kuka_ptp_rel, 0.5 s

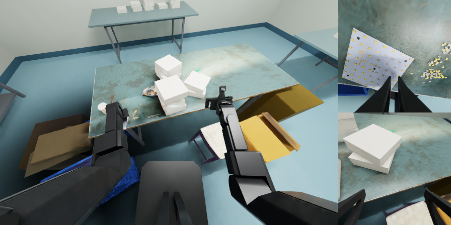R joints -6 8 0 -85 0 0 34, 612 -272 159, 85 -10 -52, -3 -99 13, 99. L joints 19 -3 21 60 -3 6 -79, 521 335 24, 0 2 -100, 43 -90 -2, 12. Torso joints 0. Base. Camera 217 23 672, 50 0 -87, 0 -100 0

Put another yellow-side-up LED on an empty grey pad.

L: PTP_REL {A1 1.86, A2 1.74, A3 0.75, A4 -1.16, A5 -1.40, A6 4.83, A7 -0.52}
L: GRIP(11.6)
